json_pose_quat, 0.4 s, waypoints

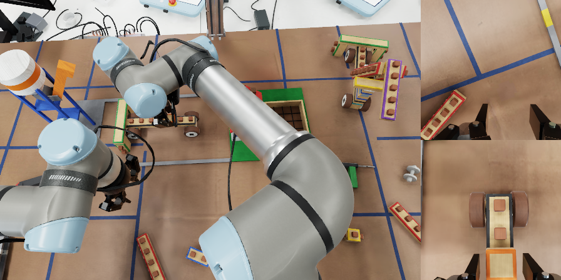R 609 148 77, 1 -23 -97, -100 -3 0, 47. L 358 221 149, 0 0 -100, 93 -36 0, 47. Camera 192 -19 828, 41 5 -91, 0 -100 -5
{"right": {"position": [0.609, 0.148, 0.077], "rotation": [0.081, 0.711, -0.693, 0.086], "gripper": 0.047}, "left": {"position": [0.358, 0.221, 0.149], "rotation": [0.002, -0.826, -0.564, 0.001], "gripper": 0.047}}

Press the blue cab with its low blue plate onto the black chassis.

{"right": {"position": [0.608, 0.151, 0.100]}, "left": {"position": [0.334, 0.195, 0.139], "gripper": 0.051}}
